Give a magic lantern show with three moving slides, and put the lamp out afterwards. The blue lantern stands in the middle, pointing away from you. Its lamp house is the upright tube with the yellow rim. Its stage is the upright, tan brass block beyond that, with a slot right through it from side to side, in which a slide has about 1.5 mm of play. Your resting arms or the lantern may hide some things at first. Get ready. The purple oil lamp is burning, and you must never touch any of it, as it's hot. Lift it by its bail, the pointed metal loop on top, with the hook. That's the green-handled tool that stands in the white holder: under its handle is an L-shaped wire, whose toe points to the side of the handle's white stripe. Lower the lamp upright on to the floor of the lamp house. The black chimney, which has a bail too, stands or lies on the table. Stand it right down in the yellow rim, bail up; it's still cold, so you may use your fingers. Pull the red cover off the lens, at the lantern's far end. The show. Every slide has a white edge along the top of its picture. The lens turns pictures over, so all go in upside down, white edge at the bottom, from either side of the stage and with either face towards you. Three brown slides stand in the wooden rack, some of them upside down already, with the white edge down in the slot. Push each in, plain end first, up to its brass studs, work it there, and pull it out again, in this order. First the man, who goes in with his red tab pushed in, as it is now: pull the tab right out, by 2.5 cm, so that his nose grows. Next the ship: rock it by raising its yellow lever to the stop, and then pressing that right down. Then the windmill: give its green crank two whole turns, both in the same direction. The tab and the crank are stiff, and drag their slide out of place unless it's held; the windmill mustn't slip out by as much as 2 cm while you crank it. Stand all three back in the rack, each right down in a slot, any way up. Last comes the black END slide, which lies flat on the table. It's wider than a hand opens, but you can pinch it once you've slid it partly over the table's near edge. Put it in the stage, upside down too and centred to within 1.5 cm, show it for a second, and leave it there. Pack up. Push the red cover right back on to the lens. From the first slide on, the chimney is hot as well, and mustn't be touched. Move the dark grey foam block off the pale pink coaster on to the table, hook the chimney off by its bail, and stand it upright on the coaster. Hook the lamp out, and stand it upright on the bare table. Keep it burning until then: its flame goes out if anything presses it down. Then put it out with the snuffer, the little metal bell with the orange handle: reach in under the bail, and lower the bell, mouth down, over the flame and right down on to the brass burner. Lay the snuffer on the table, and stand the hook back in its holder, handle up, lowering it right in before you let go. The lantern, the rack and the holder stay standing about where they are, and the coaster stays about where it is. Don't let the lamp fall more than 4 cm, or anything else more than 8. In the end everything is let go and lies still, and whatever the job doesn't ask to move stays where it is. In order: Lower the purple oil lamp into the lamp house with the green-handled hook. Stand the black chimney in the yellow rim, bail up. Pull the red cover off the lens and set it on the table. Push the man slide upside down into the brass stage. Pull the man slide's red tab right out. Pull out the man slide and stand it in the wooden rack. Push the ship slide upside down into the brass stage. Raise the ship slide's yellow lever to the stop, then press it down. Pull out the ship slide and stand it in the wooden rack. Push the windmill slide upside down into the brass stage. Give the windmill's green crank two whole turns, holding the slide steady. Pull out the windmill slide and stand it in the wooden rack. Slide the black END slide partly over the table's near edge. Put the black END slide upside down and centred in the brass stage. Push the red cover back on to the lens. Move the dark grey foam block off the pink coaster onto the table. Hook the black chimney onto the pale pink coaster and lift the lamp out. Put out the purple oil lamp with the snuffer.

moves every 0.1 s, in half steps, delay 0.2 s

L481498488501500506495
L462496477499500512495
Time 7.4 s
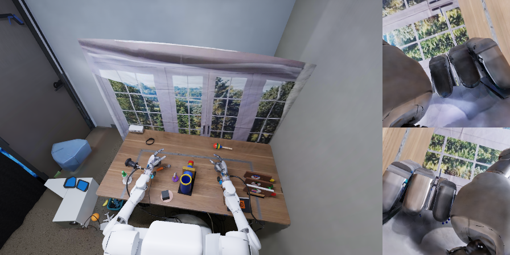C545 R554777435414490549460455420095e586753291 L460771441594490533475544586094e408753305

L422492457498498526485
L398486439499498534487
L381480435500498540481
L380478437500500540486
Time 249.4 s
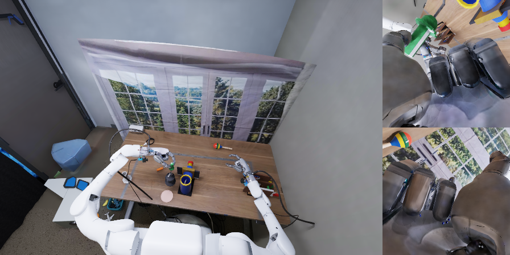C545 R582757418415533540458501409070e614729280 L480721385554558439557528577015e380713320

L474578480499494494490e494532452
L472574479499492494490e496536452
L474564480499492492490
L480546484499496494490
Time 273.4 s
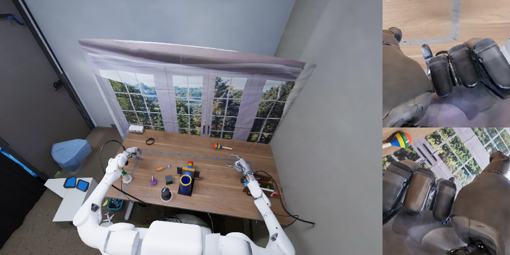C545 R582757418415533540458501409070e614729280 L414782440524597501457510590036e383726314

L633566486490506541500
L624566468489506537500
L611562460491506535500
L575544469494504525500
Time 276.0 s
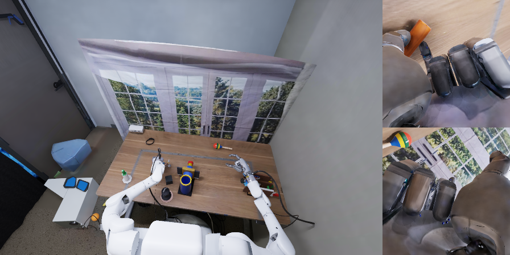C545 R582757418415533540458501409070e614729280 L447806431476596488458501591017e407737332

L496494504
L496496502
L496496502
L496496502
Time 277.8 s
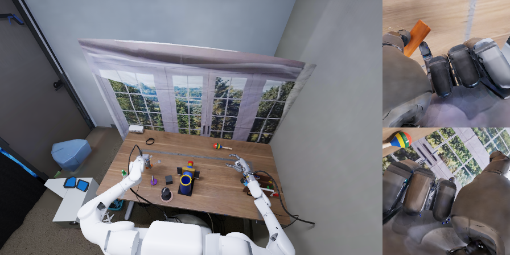C545 R582757418415533540458501409070e614729280 L427782420502599489451510587017e382723314

L394528440505514508490e468470392
L421564433502524520490e487508407
L437586427502528526490
L473588430499530528490
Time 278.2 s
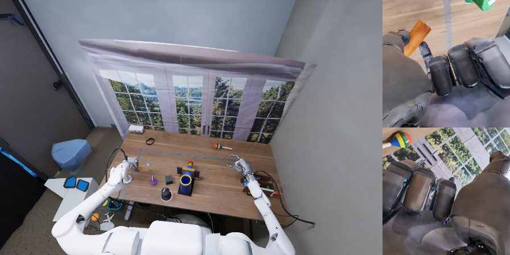C545 R582757418415533540458501409070e614729280 L408781412501600494458505591017e372712296

L498580440499532532490
L512556459498526526490e504520480
L515542464496518516490e508534479
L512520483498506504490
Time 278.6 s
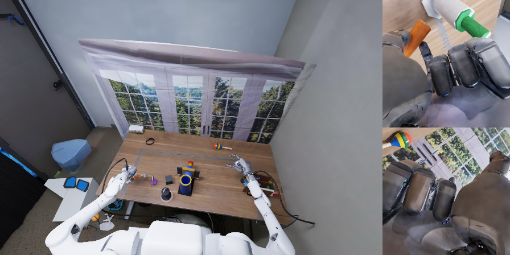C545 R582757418415533540458501409070e614729280 L403794401478598499478496597017e371712287

L508506495
L502502498
hold
hold
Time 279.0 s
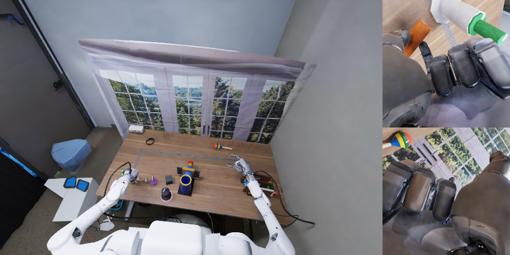C545 R582757418415533540458501409070e614729280 L404798398473596499483496599017e372716285

L502504498
L502504498
hold
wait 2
L512500503
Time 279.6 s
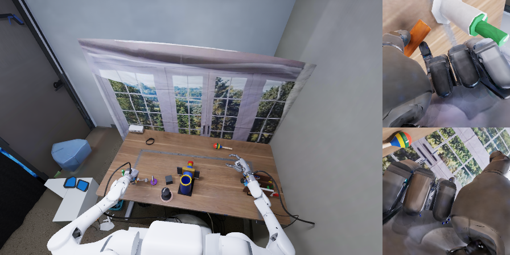C545 R582757418415533540458501409070e614729280 L405798398473596499483496599017e372716285

L523502506500500498490
L533500509
L533500509e514536505
L533498507e516540501
L535500507
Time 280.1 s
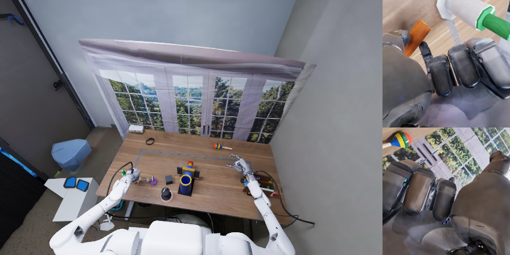C545 R582757418415533540458501409070e614729280 L408798399474596499483497598017e373718286

L531498507
L529498505
L524498504
L520498504
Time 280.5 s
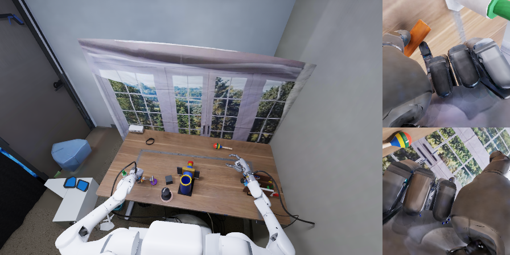C545 R582757418415533540458501409070e614729280 L414798400474597499483497598017e375724288

L510504503
L504508502
L500514500e507514493
L498516500e507516493
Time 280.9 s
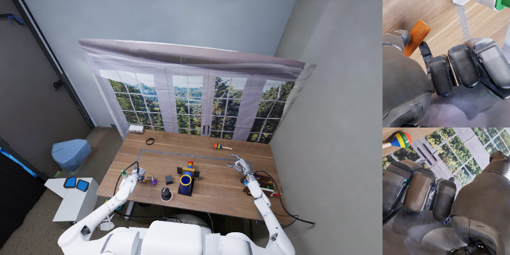C545 R582757418415533540458501409070e614729280 L417799400474597499483497599017e376725289

L500520498
L500512500
L500510502
L500512502
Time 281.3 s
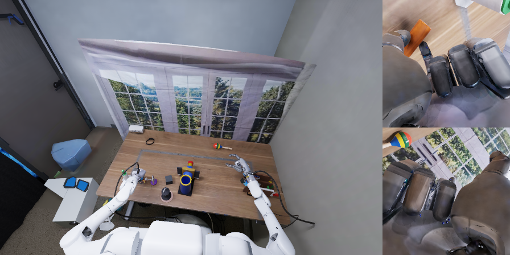C545 R582757418415533540458501409070e614729280 L417802400474597499483497598016e377728288

L500516500
L500514500
L500508500
hold
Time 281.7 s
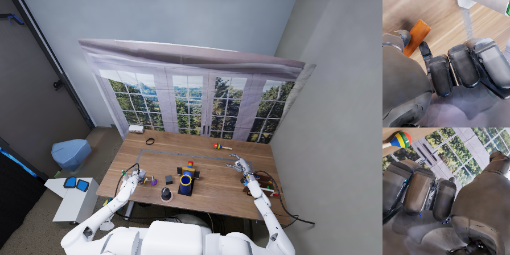C545 R582757418415533540458501409070e614729280 L417804401474597499483496598016e378729288

hold
hold
L500504500
L500508500
L500512500
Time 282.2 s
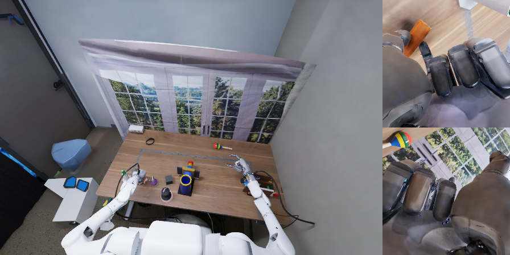C545 R582757418415533540458501409070e614729280 L417805401474597499483496598016e378729288

L500512500
L500510500
L500510500
L500512498
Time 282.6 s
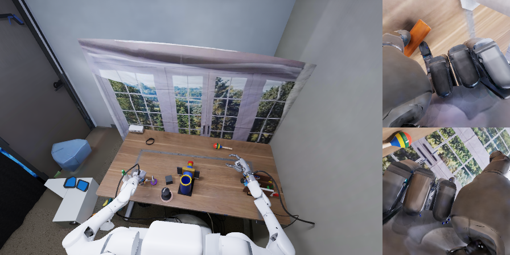C545 R582757418415533540458501409070e614729280 L417807401474597499483496598016e378730288

L500500500
L500500500
hold
hold
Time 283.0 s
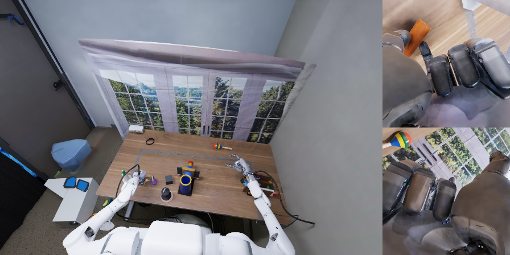C545 R582757418415533540458501409070e614729280 L417807401474597499483496598016e379730288

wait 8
L500490498
L500480496
L493474495
L485474493500502500490
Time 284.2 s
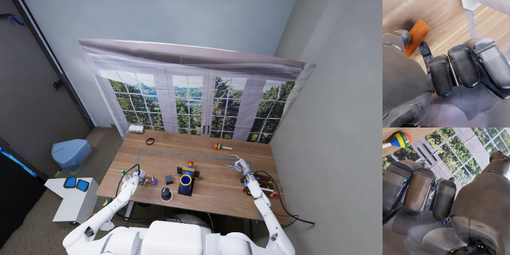C545 R582757418415533540458501409070e614729280 L417806401474597499483497599016e378730288

L465482491
L451488492
L439494490
L439494490
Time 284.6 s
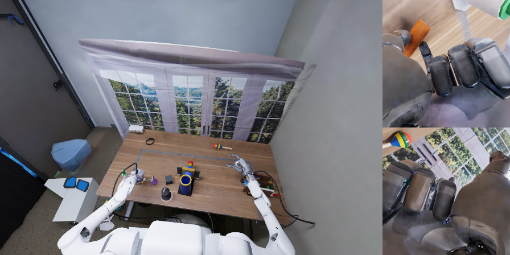C545 R582757418415533540458501409070e614729280 L414802400475597499484497599016e376725286

L450472499502502500490
L461452508504506500490
L473430531508510501490e493486495
L482424544508512501490e497492510
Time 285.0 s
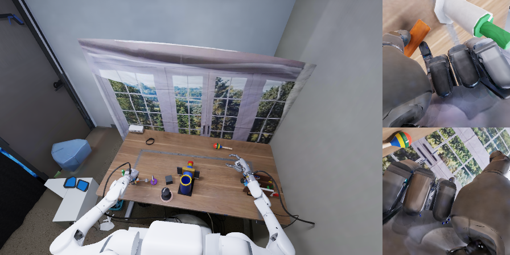C545 R582757418415533540458501409070e614729280 L404799399475597500486496599016e373720283

L494446565508512501490
L497470581506514501490
L509514594502516504490
L516544605502514504490e533542601
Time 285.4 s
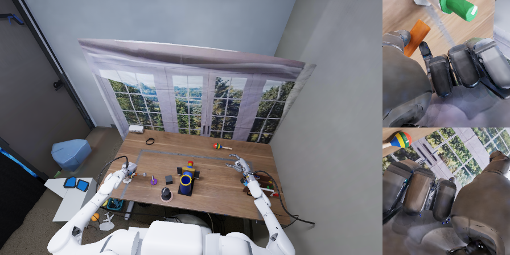C545 R582757418415533540458501409071e614729280 L402788408475597506495492600016e373718287

L530566606498514502490e556572607
L552576606494512499490
L554564587494510499490
L555554569496508498490
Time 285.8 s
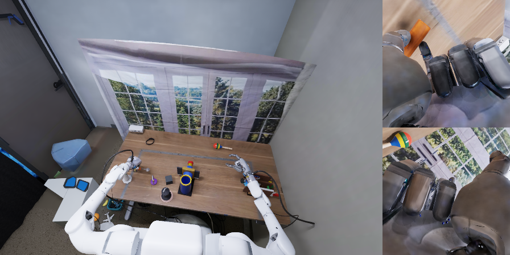C545 R582757418415533540458501409071e614729280 L405799426473596508505494600016e379724305

L532546539
L515542515
L502534502
L504528500
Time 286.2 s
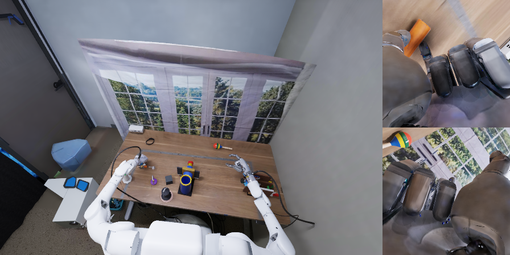C545 R582757418415533540458501409071e614729280 L412810437474596506510496599016e389731319

L504514502
L504508498
L502508496
L502508496
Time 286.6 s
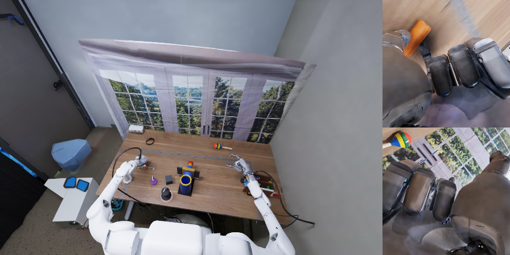C545 R582757418415533540458501409071e614729280 L412813437474596507509496599016e391732320

L502508496
L502508496
L502508496
L504508496
L503508494498500500514
L501508494
L502508496
L502504498498500500491
L502500500500500500490
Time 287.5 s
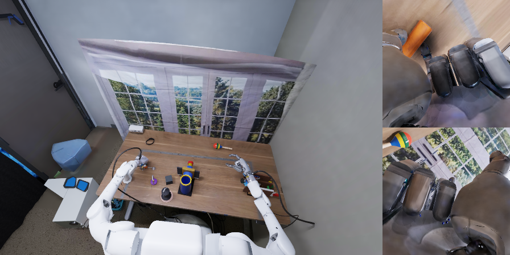C545 R582757418415533540458501409071e614729280 L412814437474596506509496599024e391732320

L500498502500500500495
hold
hold
hold
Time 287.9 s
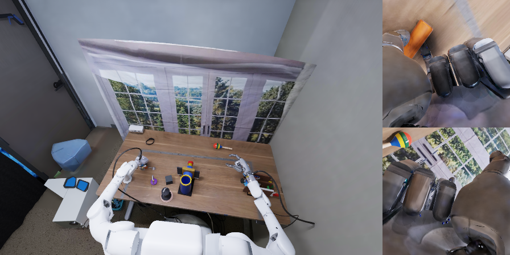C545 R582757418415533540458501409071e614729280 L412814437474596505509497600018e391732320

L500498500500500500516
L500500500500500500516
L500500500500500500508
hold
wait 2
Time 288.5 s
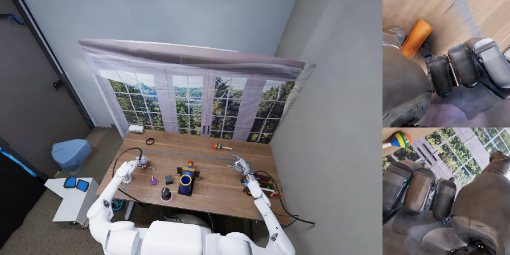C545 R582757418415533540458501409071e614729280 L412814437474596505509497600029e391732320

L506476499500500500505
L512454497500500500505
L514424499
L512412497
L506408501
L500412502
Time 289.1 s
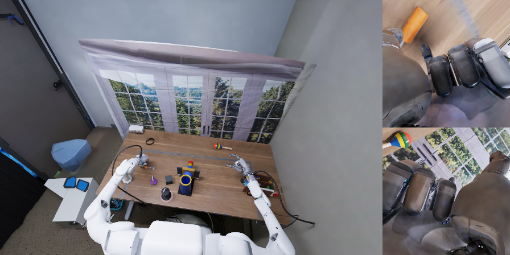C545 R582757418415533540458501409071e614729280 L415804436474596505509498600033e389730319

L496448502
L498478504
hold
hold
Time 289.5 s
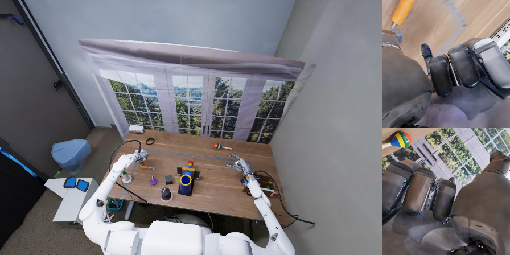C545 R582757418415533540458501409071e614729280 L415791436474596506509497600033e385726318

hold
hold
hold
hold
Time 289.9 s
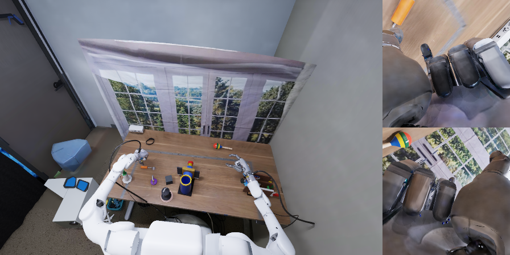C545 R582757418415533540458501409071e614729280 L415791436474596505509497600033e385726318

hold
hold
hold
hold
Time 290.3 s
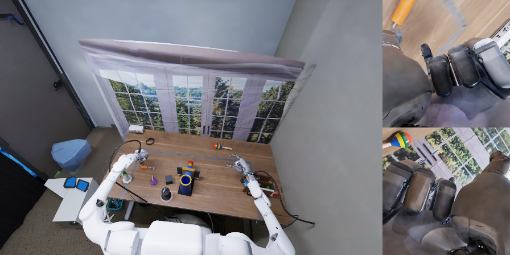C545 R582757418415533540458501409071e614729280 L416791436474596505509497600033e385726318

hold
hold
hold
hold
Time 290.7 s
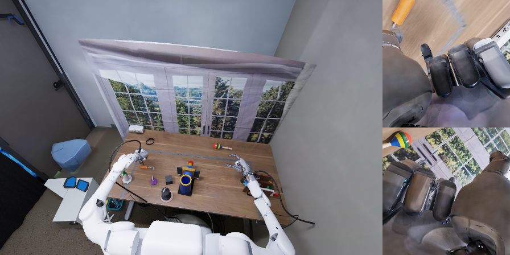C545 R582757418415533540458501409071e614729280 L415791436474596505509497600033e385726318

done
